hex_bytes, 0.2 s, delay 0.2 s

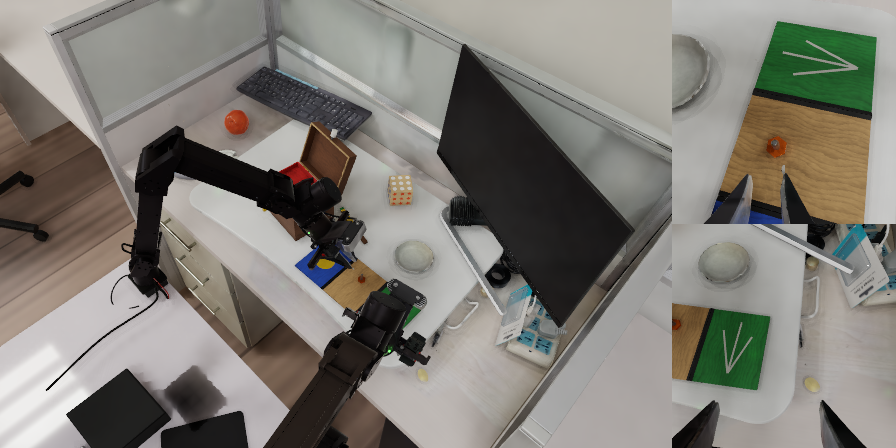R 120 911 447, 42 71 56, 80 0 -60, 62. L 34 1011 664, 62 71 -33, -48 0 -88, 21. Camera 1063, 0 79 61, 100 0 0

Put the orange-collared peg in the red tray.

80080080080080080045D80280380B800800800BEE
